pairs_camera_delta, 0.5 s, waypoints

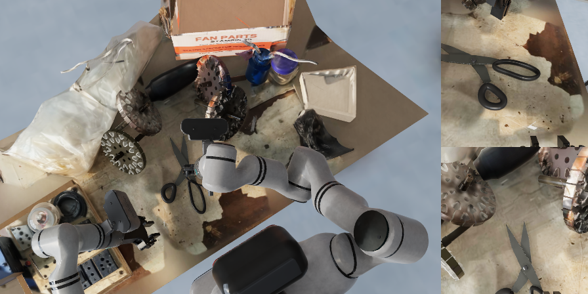R -52 57 1378, -16 8 98, 99 -2 16, 8. L -171 205 1397, 50 6 86, 48 81 -33, 29. Camera 1477, 0 -18 -98

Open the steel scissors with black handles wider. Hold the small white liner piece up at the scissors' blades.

R: position x=-44 y=+57 z=+35 rotation rx=-5.2 ry=+8.4 rz=+3.1 grip=-1 | L: position x=+0 y=-1 z=+0 rotation rx=+0.2 ry=+0.0 rz=+0.0 grip=-1
